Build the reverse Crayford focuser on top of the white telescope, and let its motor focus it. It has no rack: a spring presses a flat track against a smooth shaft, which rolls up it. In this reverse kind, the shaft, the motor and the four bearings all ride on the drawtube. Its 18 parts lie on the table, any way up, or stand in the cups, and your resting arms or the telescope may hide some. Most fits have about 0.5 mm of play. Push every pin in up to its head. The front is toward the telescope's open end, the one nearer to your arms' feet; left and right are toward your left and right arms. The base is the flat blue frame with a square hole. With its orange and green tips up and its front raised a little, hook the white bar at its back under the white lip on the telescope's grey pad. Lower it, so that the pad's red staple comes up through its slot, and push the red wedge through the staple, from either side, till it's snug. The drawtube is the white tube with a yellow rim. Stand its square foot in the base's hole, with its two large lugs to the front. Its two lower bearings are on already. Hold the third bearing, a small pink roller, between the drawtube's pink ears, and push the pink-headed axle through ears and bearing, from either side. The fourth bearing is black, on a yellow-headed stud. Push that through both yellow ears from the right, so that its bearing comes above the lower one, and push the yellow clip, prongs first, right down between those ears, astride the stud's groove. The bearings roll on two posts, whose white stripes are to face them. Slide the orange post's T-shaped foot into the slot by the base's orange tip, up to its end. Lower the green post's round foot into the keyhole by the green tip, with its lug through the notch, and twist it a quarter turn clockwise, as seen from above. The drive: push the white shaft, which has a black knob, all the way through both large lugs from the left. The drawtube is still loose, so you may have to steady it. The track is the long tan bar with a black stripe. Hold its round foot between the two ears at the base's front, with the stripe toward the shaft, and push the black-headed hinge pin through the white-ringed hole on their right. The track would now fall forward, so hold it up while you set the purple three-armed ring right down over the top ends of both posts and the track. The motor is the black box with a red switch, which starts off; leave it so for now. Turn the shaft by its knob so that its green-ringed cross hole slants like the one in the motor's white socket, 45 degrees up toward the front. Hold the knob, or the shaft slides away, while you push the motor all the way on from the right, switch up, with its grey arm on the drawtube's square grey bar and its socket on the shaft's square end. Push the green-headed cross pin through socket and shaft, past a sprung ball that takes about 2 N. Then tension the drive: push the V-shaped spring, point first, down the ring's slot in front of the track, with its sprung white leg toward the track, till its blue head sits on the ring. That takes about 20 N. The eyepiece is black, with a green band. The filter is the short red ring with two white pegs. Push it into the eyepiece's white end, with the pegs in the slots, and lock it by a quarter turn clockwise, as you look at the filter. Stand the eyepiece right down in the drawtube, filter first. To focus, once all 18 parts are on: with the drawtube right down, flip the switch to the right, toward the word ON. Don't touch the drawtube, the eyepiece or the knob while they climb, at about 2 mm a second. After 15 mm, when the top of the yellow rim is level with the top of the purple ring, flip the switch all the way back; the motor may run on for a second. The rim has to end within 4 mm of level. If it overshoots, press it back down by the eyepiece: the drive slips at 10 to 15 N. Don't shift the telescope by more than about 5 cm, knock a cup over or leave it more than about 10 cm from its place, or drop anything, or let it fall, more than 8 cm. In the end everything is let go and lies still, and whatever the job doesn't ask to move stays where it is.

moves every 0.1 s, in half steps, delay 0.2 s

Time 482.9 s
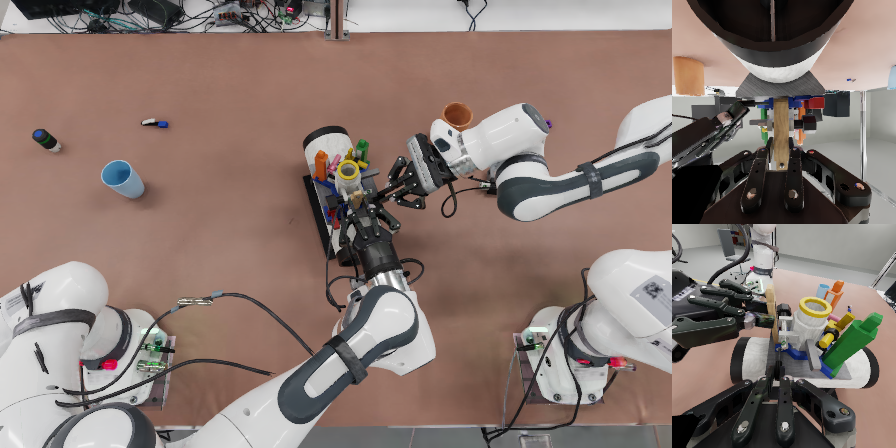C569 R525715351428568487471487595011e679637338 L511698343473512595404500472024e432646225

R479500495
R479500495
R479500495501500502490
R481500494
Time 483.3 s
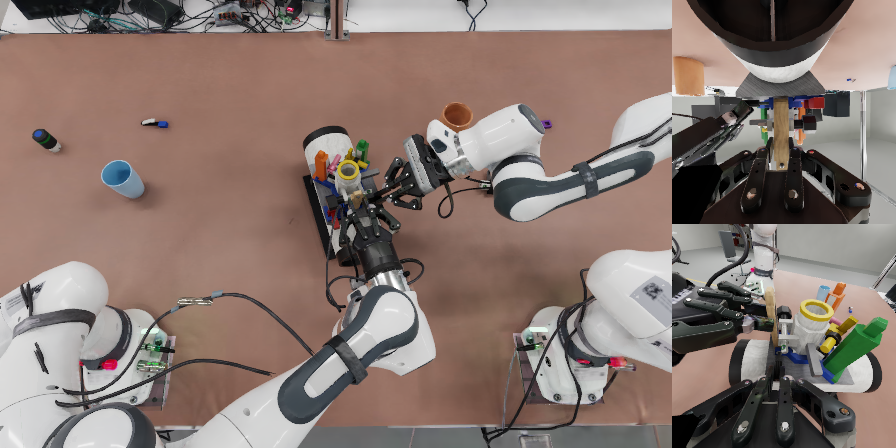C569 R523715350427567486470488595011e677637339 L511698343473512595404500472024e432646225

R485500497
R490500498
R493500499
R496500500
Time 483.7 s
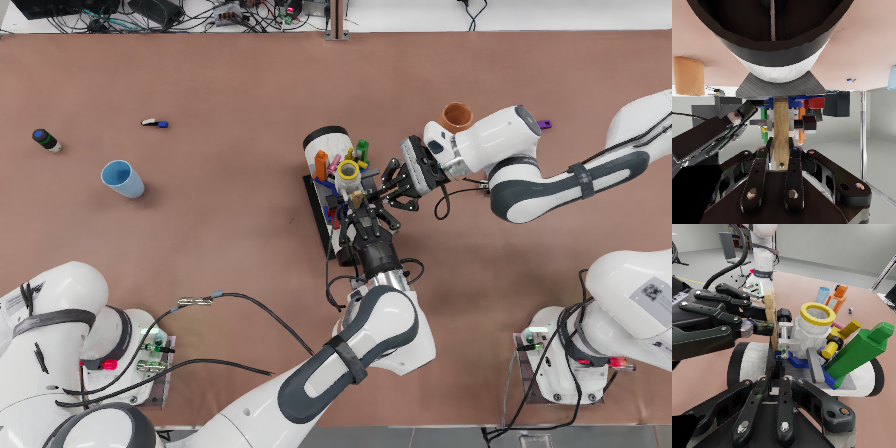C569 R522715350427567486471487595011e675637340 L511698343473512595404500472024e432646225

R496500500
R496500500
R496500500
hold
hold
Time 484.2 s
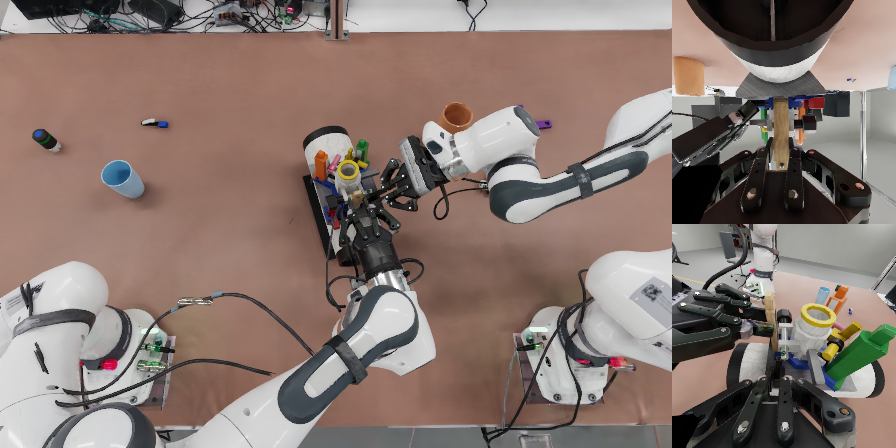C569 R521715350427567486471487595011e674636340 L511698343472512595404500472024e432646225

hold
hold
hold
hold
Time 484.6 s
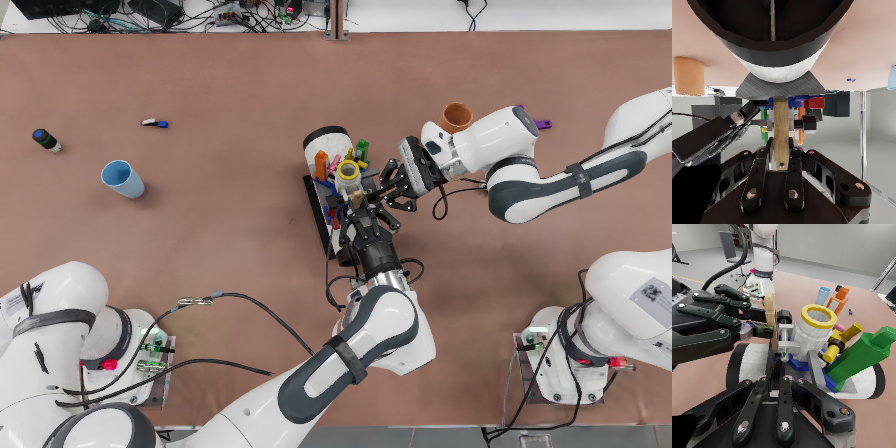C569 R521715349427567486470487595011e674636340 L511698343472512595404500472024e432646225

R498500501499500503490
R497500499
R495500498
R492498498
R492498498
R491496496499498503490
R489496497
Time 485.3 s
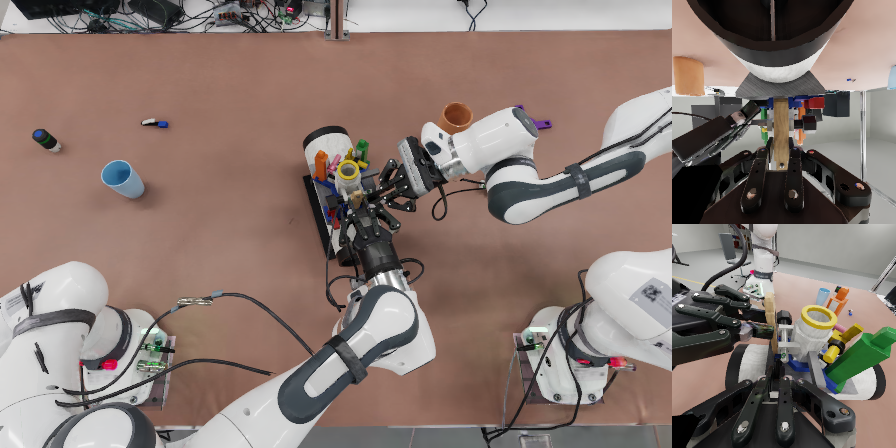C569 R520715349426566486471487595011e673636341 L511698343472512595404500472024e432646225

R488496495
R488496495
R491496496
R494496497
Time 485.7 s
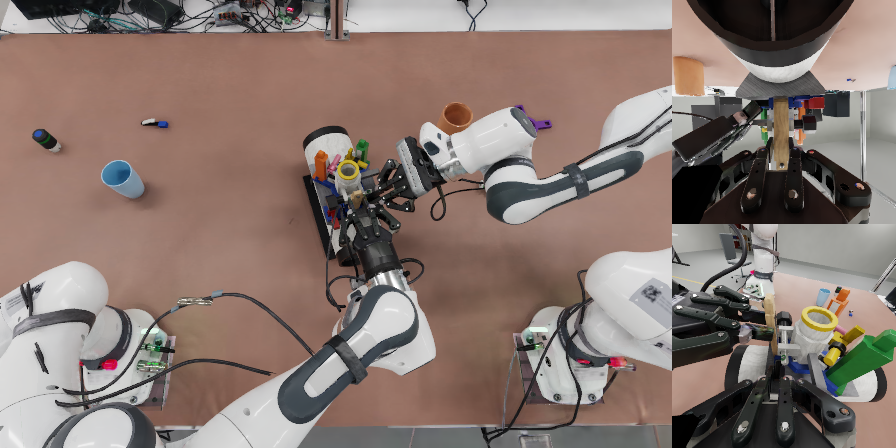C569 R519715349426566486470487595011e673636341 L511698343472512595404500472024e432646225

R494496497
R494496497
R494496497
R494496497
R494496497
R494496497
R494496497
R494496497
R494496497
R494496497
R494496497
R494496497
R494496497499500503514
R494496497499500503510
R494496497499500503510
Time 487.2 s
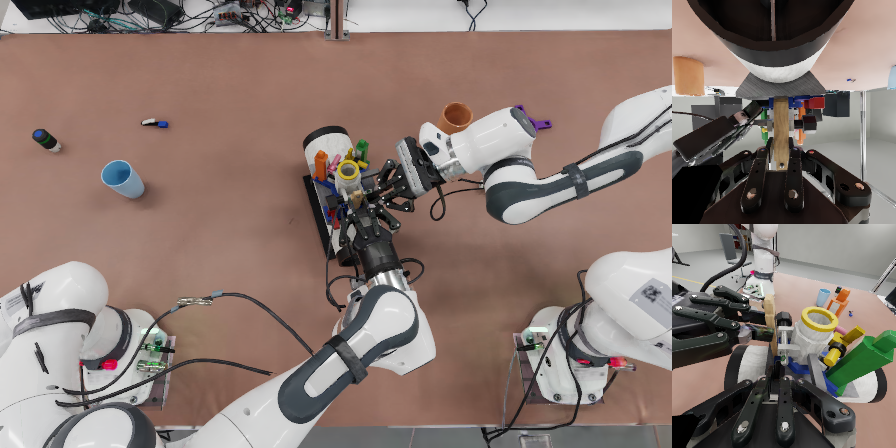C569 R519715349426566486470487595011e672637341 L511698343472512595404500472024e432646225

hold
R507508505
R512508510
R514508509
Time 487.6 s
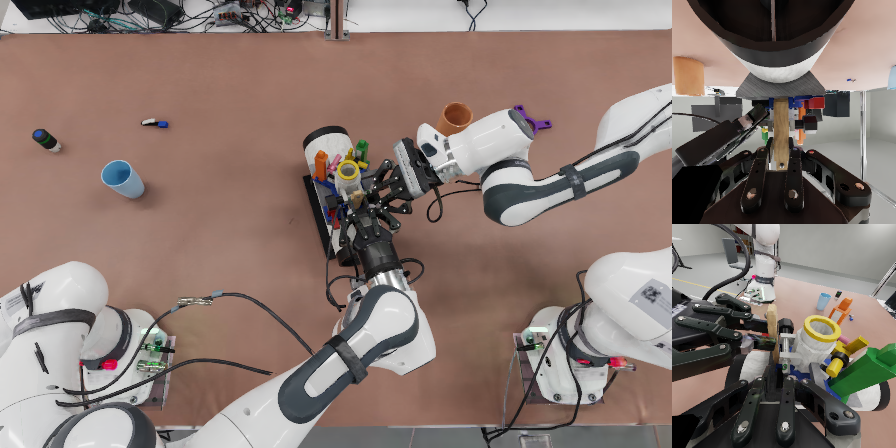C569 R517713348425564485470486594021e671637342 L511698343472513595404500472024e432646225

R512506505
R513504502
R510502502
R508500498
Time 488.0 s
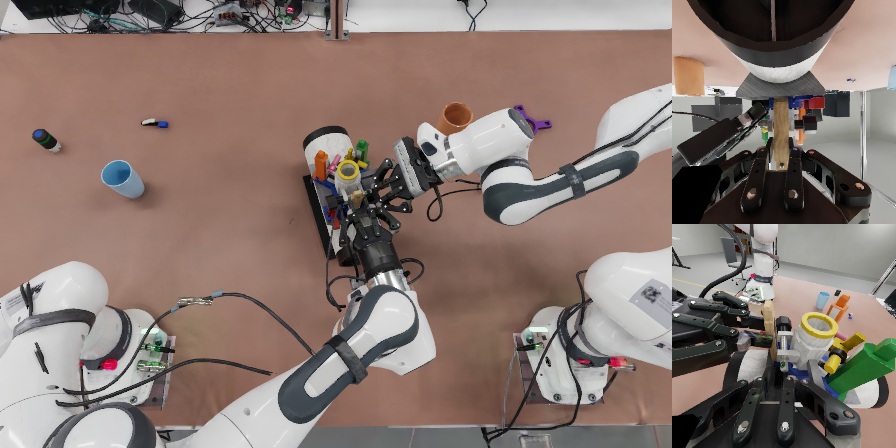C569 R517714349425564486471487595021e671637342 L511698343472513595404500472024e432646225

R504498495
R501498493
R500496491
R511490494
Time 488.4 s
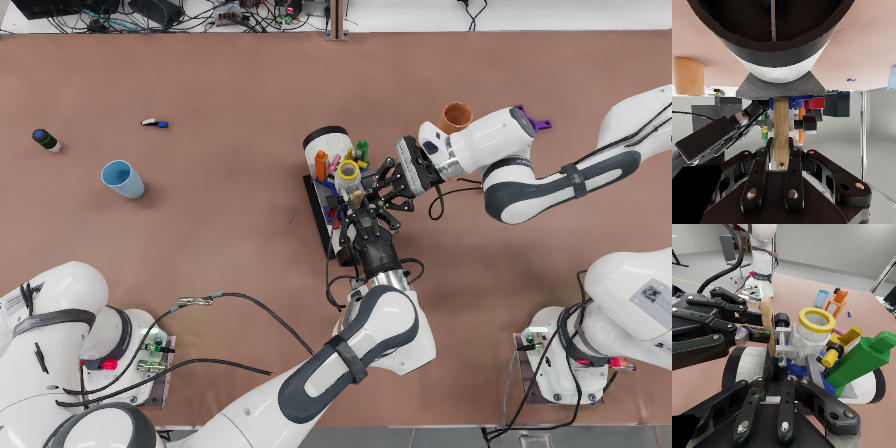C569 R518714350425565486471486595021e672637341 L511698343472513595404500472024e432646225

R524484498499498498500
R541472505499500498500
R552462508497502499500
R557464508494506501500
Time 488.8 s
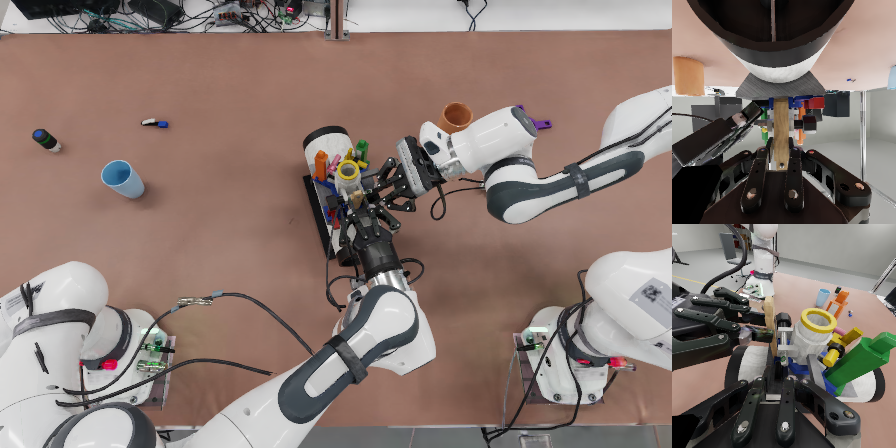C569 R521713350427567487470486595021e675636339 L511698343472512595404500472024e432646225

R555470505492510502500
R551478502490512503500 L499500503495500498490
R547484500489512501500 L498498505491500496490
R548484501488514499500 L498498508486500496490
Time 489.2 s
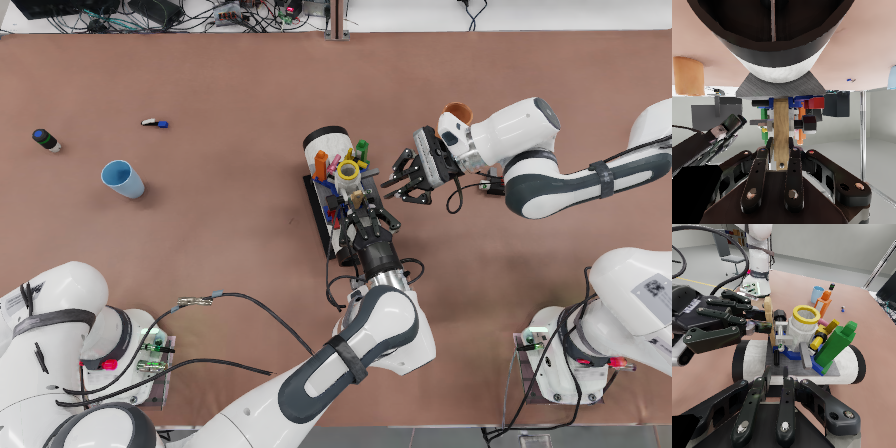C569 R530709353427567491476487596021e684636332 L511698343472512595404500472024e432646225

R551484502487516498500 L497498511481500494490e496450522
R558482507485520497500 L498498513478500493490e494442526
R566480510485524497500 L496498514476500493490
R578480515483528498500 L495500512479500495490
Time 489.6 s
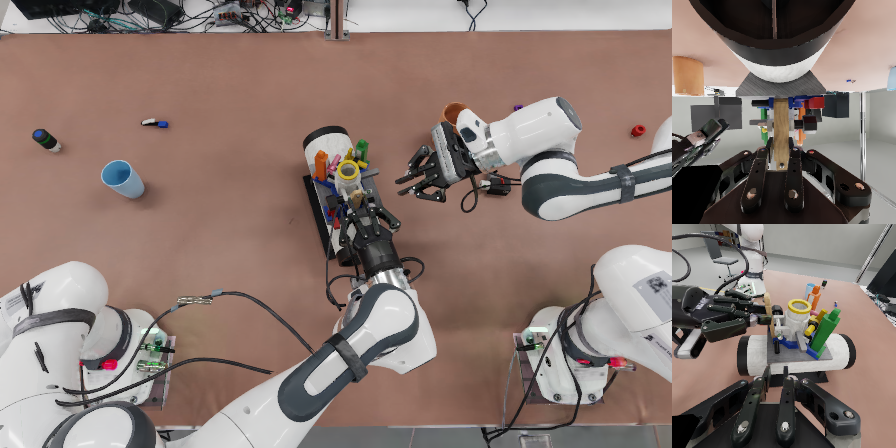C569 R538707354427568494483490598021e692635324 L511698344472514595404501472024e432644226

R585480518482530496500 L496500509482502496490
R584480516482530496500 L498500508486502496490
R583480519480532497500 L498500505489504497490
R581478520481532499500 L498500505490504498490
